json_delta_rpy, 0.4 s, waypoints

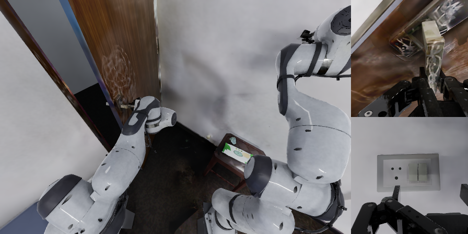R 593 -620 834, 75 -51 -42, 56 83 0, 87. L 502 263 436, 46 84 -28, 65 -11 75, 19. Camera -92 -47 1074, 64 2 -77, 8 -100 3

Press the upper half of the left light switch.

{"right": {"position": {"x": 0.1, "y": -0.2, "z": -0.1}, "rotation": {"roll": 0.0, "pitch": 0.1, "yaw": 0.0}, "grip": 0.99}, "left": {"position": {"x": 27.0, "y": 158.1, "z": -3.9}, "rotation": {"roll": -0.6, "pitch": 0.6, "yaw": -11.7}, "grip": 0.00}}
